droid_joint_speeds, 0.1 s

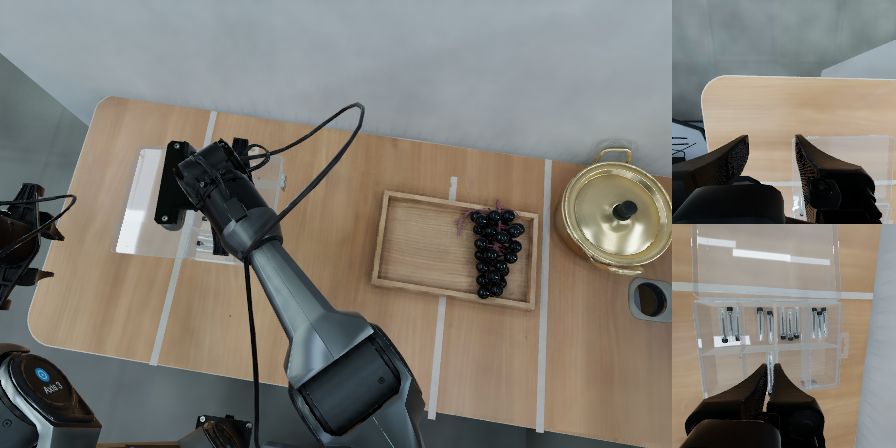R joints 45 129 -111 -1 66 -46, 353 201 84, 15 15 -98, 99 3 15, 8. L joints 50 105 -81 1 68 -42, 224 446 107, 3 3 -100, 100 6 3, 49. Camera 165 8 750, 27 5 -96, 18 -98 0

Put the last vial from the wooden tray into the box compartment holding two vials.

[0.13, 0.18, -0.31, 0.05, 0.05, 0.05, 0.99, 0.00, 0.00, 0.00, 0.00, 0.00, 0.00, 0.49]
